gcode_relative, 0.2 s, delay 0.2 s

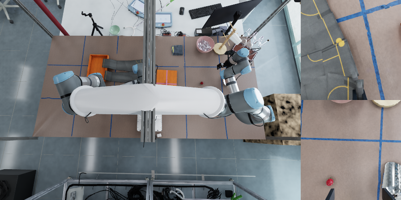R 465 -706 227, 2 9 -100, 5 -99 -9, 87. L 434 41 73, -4 14 -99, -24 -96 -13, 12. Camera -175 -30 1576, 23 1 -97, 1 -100 -1

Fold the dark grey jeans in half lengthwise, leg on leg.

T2 G91 G1 X-21.5 Y-22.3 Z-5.7 A-2.1 B-0.2 C0.4 S0.0
